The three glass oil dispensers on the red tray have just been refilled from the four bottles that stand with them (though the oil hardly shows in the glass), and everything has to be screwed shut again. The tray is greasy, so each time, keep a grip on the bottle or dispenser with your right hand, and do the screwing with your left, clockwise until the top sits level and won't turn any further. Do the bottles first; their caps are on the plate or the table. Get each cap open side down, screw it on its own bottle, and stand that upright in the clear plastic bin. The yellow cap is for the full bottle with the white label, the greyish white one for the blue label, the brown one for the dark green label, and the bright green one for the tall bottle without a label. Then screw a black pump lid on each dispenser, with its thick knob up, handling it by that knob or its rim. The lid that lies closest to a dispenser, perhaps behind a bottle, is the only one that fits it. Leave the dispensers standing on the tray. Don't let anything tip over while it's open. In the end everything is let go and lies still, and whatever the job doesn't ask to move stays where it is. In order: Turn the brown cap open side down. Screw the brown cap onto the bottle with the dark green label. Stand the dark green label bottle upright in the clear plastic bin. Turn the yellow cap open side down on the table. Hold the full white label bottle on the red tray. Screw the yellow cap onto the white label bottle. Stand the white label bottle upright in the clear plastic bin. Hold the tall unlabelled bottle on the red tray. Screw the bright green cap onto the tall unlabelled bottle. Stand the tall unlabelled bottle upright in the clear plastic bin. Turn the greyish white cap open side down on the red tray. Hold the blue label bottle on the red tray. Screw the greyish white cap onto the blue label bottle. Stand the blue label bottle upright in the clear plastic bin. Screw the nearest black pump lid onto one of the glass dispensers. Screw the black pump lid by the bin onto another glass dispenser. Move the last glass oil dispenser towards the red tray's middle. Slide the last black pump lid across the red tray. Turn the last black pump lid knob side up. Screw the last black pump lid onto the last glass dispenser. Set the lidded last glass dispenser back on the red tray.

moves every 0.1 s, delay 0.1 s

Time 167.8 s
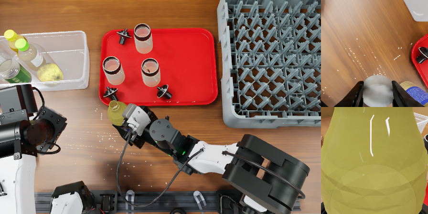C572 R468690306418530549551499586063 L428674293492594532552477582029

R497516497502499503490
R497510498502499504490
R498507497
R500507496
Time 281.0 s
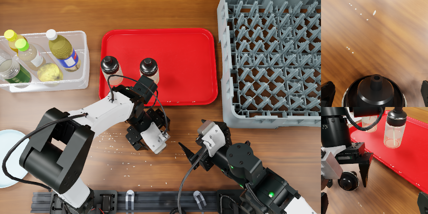C572 R520682293437544564571499571090 L496715295540587472426512434090

R500519508493514496500 L470460530506476507500
R487531502488513493500 L454449538509460509500
R478536499486512491500 L445446539510450511500
R470538496486511490500 L434448532510441512500
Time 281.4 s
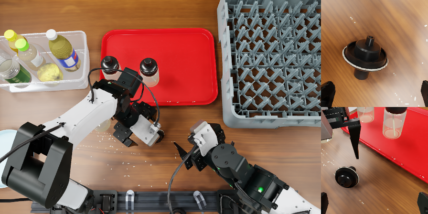C572 R517690293444554563574500567090 L484705301537591483445507417090

R464529496488510492500 L427452525510437512500
R464513500492509496500 L422455513511433510500
R467506502495507498500 L419459502510430508500
R476498503498506500500 L420463488511429506500
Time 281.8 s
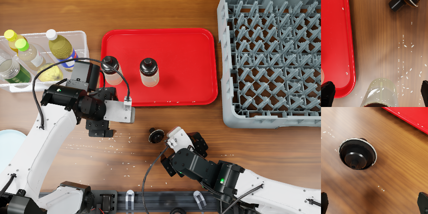C572 R507705289457572554577498564090 L461688308528595517505516402090

R482494504500504501500 L422466479511429504500
R487489505502503503500 L432472473512436502500
R490489506502503503500 L441477472512444501500
R491489505502502503500 L457486476509460500500
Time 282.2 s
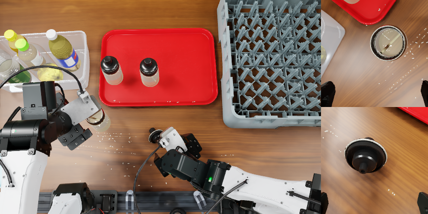C572 R504707288459575553578498563090 L437676302503591542566530431090

R491489505502502503500 L469492481506472501500
R491489505502502503500 L482498488502484501500
R491489505502502503500 L490500492501491501500
R492491505502502502500 L494501495500495501500
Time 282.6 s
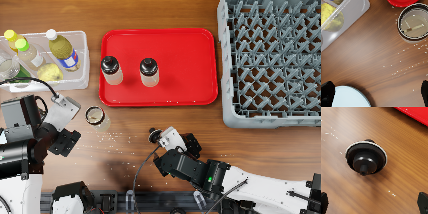C572 R503706289459574553578499562090 L429673297491588548582534453090

R496495503 L495501496500496501500
R498498502 L495501496500497501500
L496501496500497501500
L497501497
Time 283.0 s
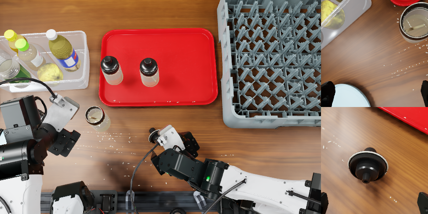C572 R502705290459573555579499561090 L428673296490588547583534455090

L498501498
hold
hold
hold
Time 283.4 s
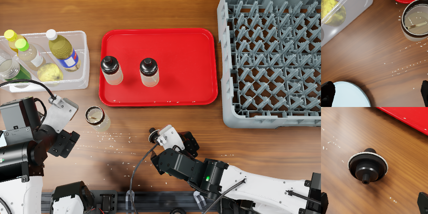C572 R502705290459572555580499561090 L427673295489587547583534457090

hold
R499501501500502500500
R497501502500504500500
R493507503500504499500
R489512505499503499500
R487518508
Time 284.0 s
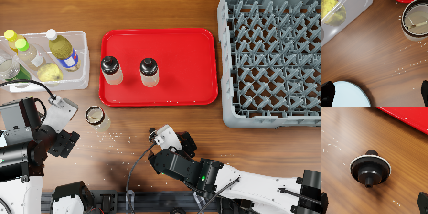C572 R500706290460573556581499559090 L427673295489587547583534457090

R487521510499501498500
R489518512500501499500
R492514513500501500500
R497509512
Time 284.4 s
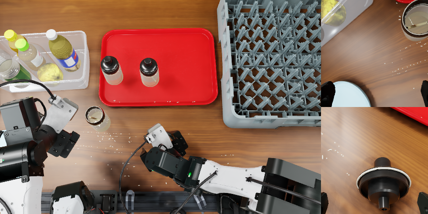C572 R494712293461573556581499558090 L427673295489587547583534457090

R500506509500501499500
R501504505
R501502504
R502502503
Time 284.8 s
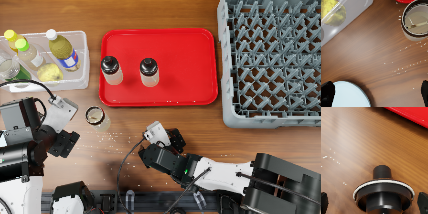C572 R493713295461572557582499557090 L427673295489587547583534457090

R503502503
R503502503
R503503503
R503503501
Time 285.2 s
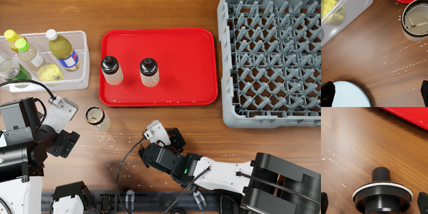C572 R493713296462572558583499556090 L427673295489587547583534457090

R501502500
R501501499
hold
hold
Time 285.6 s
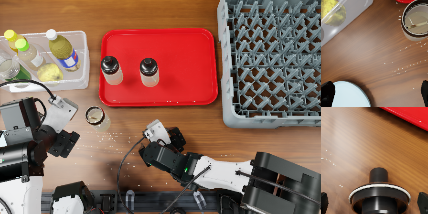C572 R493713296462572558582498557090 L427673295489587547583534457090

hold
R501501499499500500460 L511497505500500491460
R501501499500500500460 L522494511500501483460
R501501500500500500460 L540485519497502469479
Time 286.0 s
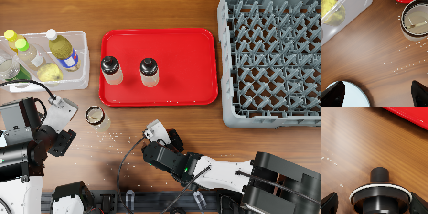C572 R493713296461572557582499557063 L428674295491588546584532457060

R501501500500500500460 L555475528495503458500
R502500500500500500460 L566467535491503449500
R502500500500501500460 L573463535488503443500
R502495499501499500490 L576460536485503440500
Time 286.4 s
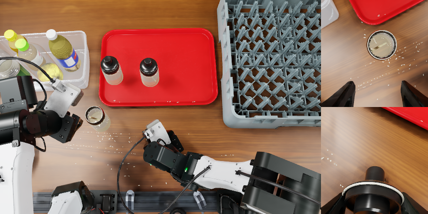C572 R493713296461573557582499557055 L441672301526591532589491456049

R502489498502498500490 L578455536485503438500
R505479496508490496490 L575454536484502438500
R506470494513482494490 L572453536482501438500
R503466494522468493490 L563459531483501446500
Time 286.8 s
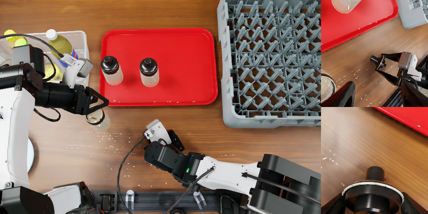C572 R493709296459571558579496561055 L462666312572568514567435464049

R501469492527458492490 L555465528485502454500
R495464498535452498490 L541473521492502467500
R489457502540449505490 L531479518498503477500
R490452506544450507490 L519482510500502486500
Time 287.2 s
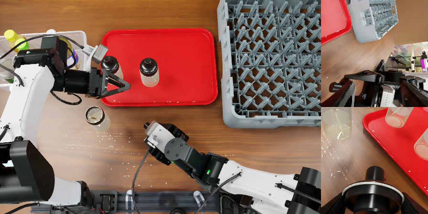C572 R492694299437550559556477580055 L477662319593536504536410477049

R492454504545451507490 L512487506500502490500
R496456507545455506490 L508489506501501493500
R499462508542458505490 L507490506501502494500
R500462515538465504490 L506491505501502495500
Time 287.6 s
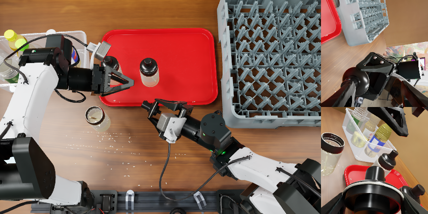C572 R494676310413514547532443576055 L479661320595530503530407478049

R500456521536471506490 L506491505502502496500
R501466516528480504490 L505491503503501497500
R502477512519487503490 L503493502503501498500
R500489503510492501490 L502496501
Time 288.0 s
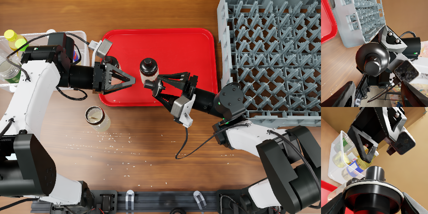C572 R496663321405493529523420555055 L480659320596527502527406478049

R498495500504495500490 L501498501
R497498498502497500490
R498498500
R498498501
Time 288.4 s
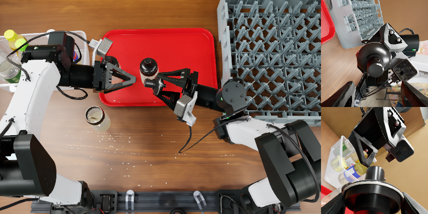C572 R496661320403491524520417552055 L481658321596526502526406477049

R498498501
R499498501
R499498501
hold
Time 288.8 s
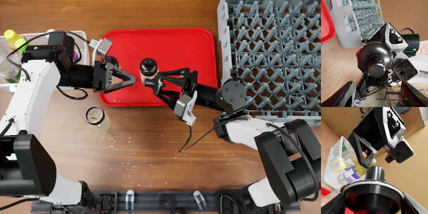C572 R496661321403491523520416551055 L481658321596526502526406477049

hold
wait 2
L501502500496499502500
L502503499493499504500
L507504498490498505500
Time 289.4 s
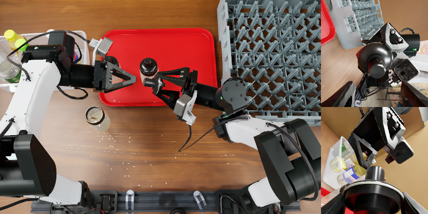C572 R496661321403491523520416551055 L481658321596527502526406477049

L510504499490498506500
L515504497492498505500
L518504494493499504500
L518504491495499503500
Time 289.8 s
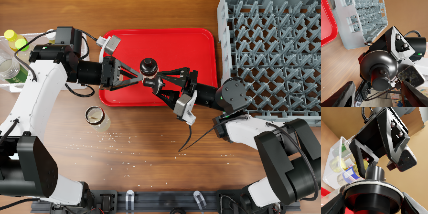C572 R496661321403491523520416551055 L486660323595530501530407478049

L515507491496499502500
L510507492497499502500
L506505493498499502500
L502504493498499502500
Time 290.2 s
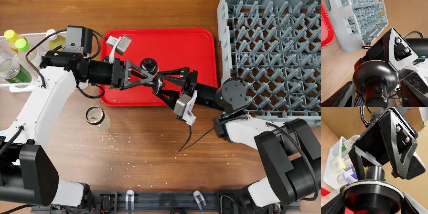C572 R496661321403491523520416551055 L491660323595531501530408474049

L500503493497499502500
L498503493497499502500
L498503493497499502500
L498503493497499502500
L498502493498499501500
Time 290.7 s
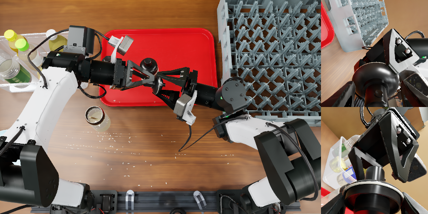C572 R496661321403491523520416551055 L492661323595531500530408475049

L498502494
L499501495
L499501498
hold
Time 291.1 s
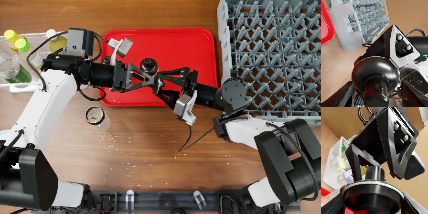C572 R496661321403491523520416551055 L492661321595532500531408476049

hold
hold
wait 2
L500500500500499500460
L500500500500500500460
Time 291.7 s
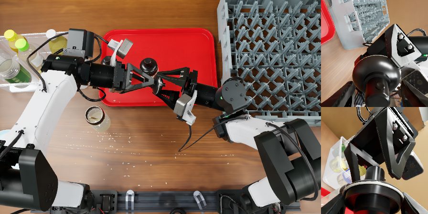C572 R496661321403491523520416551055 L492661321595532500531408477038

L500499501500500500473
L500499501500500500479
L500499501500500500479
L500499501500500500479
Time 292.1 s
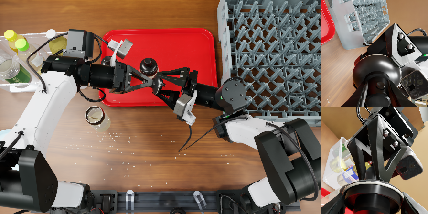C572 R496661321403491523520416551055 L492661321595532501532408477021

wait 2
R500501500500500500523
R500500500500500500523
R500501500500500499519
L500499502
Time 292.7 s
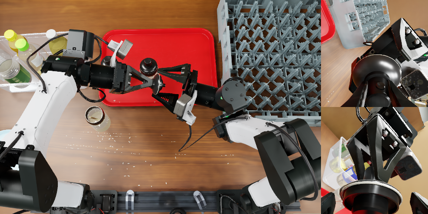C572 R496661321403491523520416551076 L492662321595533501532408477021

L500499502
L500498502
R500499499 L501498502
R500499497500499500500 L501499501502500500490
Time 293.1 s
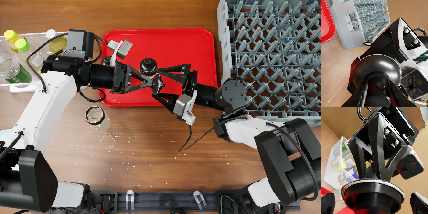C572 R496661321403491523520417552076 L492661321595533501532408477021

R504499495499498500500 L498499502505501501490
R509501494 L496499503508502501490
R515505497494503502500 L484504501508499508490
R520510500489508503500 L473510498506495514490
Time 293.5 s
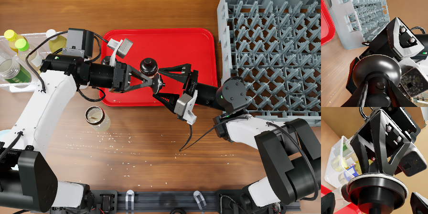C572 R496661321403491523520417551076 L491661320594533500532409474021

R511526501476514505514 L451517492505486525490
R502534505468520507514 L436518485506480533490
R482546498461520508507 L424519475509474540490
R466558490456518508500 L418526469509471545490
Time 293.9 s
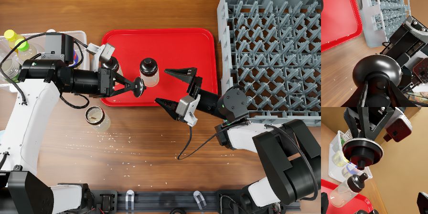C572 R497667321407492535529428563090 L476662318583553516556420477021

R458565484453516508500 L414531466507468548490
R458563484453517509500 L412533465506466548490
R457560482456515508500 L413533463505465547490
R454554482459513508500 L414531462504464545490
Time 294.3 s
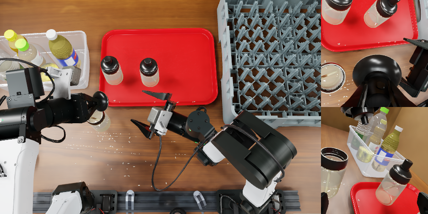C572 R480687312410506542538463585090 L452666307543577547589456490021

R457541483468511507500 L426527468504468538490
R463535482474508505500 L437523473504472532490
R477527487482506502500 L455520481502480522490
R487521491488504500500 L469517487501485514490
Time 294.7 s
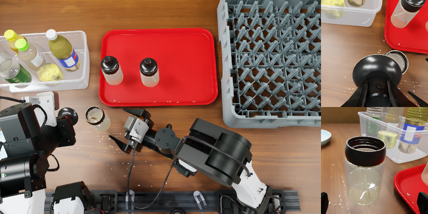C572 R464700303411515544543492590090 L434670297499578563599491514021

R496512497493503500500 L480514493499490508490
R500509498495502500500 L487513495498493505490
R501507499497502500500 L490511497498495503490
R501507498 L492511497498496502490
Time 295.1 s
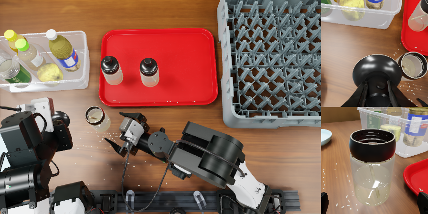C572 R461702302412517545545498589090 L429670296488576564598498520021

R501507498 L493511497498496502490
R501506497 L494511497498496501490
R501504498 L495508497498497501490
R501502498 L496504498
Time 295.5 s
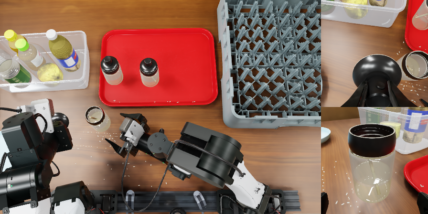C572 R461704302413518545546499589090 L428672295486576563598499522021

L498502499
hold
hold
hold
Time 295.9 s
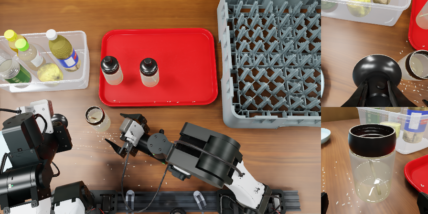C572 R461704302413518545546499589090 L427673295485577562597500524021

hold
R501502499
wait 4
R499500501
R496499502
R487498505
R478497508500500501500
R468495513
R465498515
R470501514500500501500
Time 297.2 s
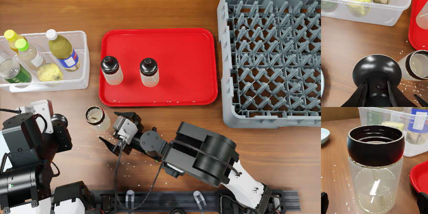C572 R455705304413519545546499589090 L427673295485577562597500524021

R476500512
R483498509
R488498507500500500500
R491497505
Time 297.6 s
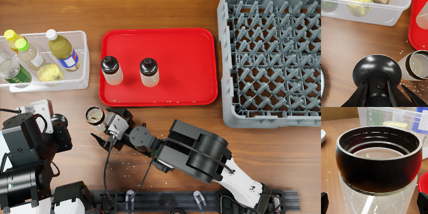C572 R449707307413519545546499589090 L427673295485577562597500524021

R493496504
R494495504
R494495503
R494495503
R494495503
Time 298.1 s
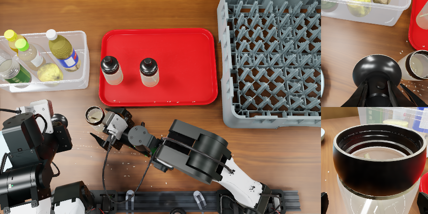C572 R448707307413520545546499589090 L427673295485577562597500524021

R496496503
R498498502
hold
hold
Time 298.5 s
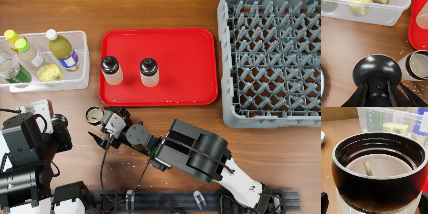C572 R447706308413519545546499589090 L427673295485577562597500524021

hold
R500500501500500500460 L495499500500489497490
R500500500500500500460 L489498499501477494490
R500500500500500500460 L493497504500466488490
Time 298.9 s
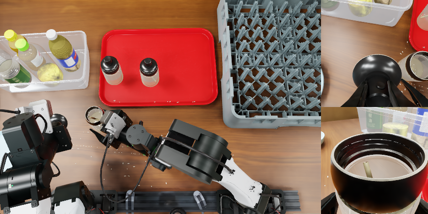C572 R447706308413519545546499589066 L427673295483577562596498528021

R500500500500499500460 L500495508500460484490
R500500500500499500460 L513492513498455479490
R500500500500500500460 L520488517498451476490
L526488519495445473490
